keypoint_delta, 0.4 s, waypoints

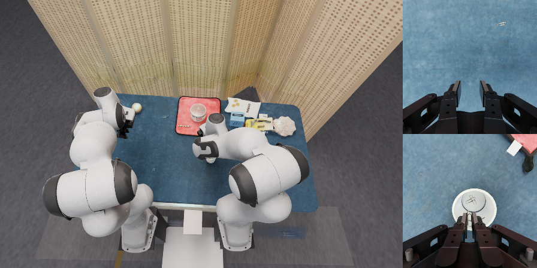R 79 1108 535, -1 100 -1, 83 1 56, 7. L -377 998 584, 1 100 0, -5 0 -100, 28. Camera 1231, 2 86 51, 100 -2 0

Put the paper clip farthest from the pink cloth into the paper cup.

R501499505507500505496500498 L500500500500500496500500505
